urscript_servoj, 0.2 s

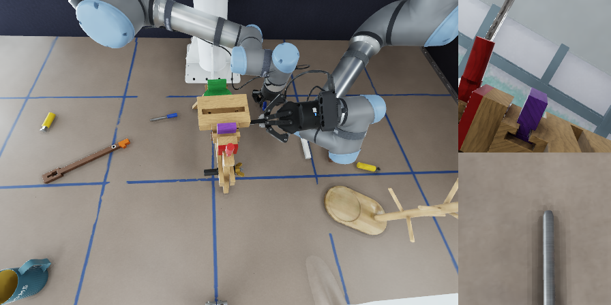R joints 16 -15 47 -78 114 273, 276 229 29, -22 5 -97, 23 97 0, 35. L joints -46 -132 -53 -225 -119 -62, 532 108 283, 5 -99 -9, -86 -9 50, 0. Camera 807 5 703, -41 7 -91, 6 100 5
servoj([0.2734, -0.2534, 0.8182, -1.3600, 1.9883, 4.7613]) # right
rq_move(154) # right
servoj([-0.8063, -2.3087, -0.9170, -3.9282, -2.0848, -1.0854]) # left
rq_move(255) # left

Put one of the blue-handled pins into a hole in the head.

servoj([0.2662, -0.2465, 0.7890, -1.3343, 1.9836, 4.7649]) # right
rq_move(153) # right
